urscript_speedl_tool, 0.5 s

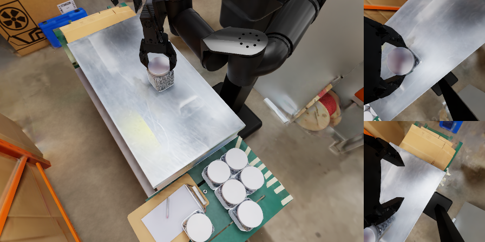R -232 606 846, 0 100 0, 90 0 -43, 102. L -80 661 568, 2 100 0, 99 -2 -15, 90. Camera 929, 1 90 44, 100 -2 0

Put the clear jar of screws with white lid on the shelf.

speedl(in_tool([0.000, 0.000, 0.000, 0.00, 0.00, 0.00]), a=5) # right
rq_move(0) # right
speedl(in_tool([-0.171, 0.207, -0.009, 0.00, 0.01, -0.58]), a=5) # left
rq_move(85) # left
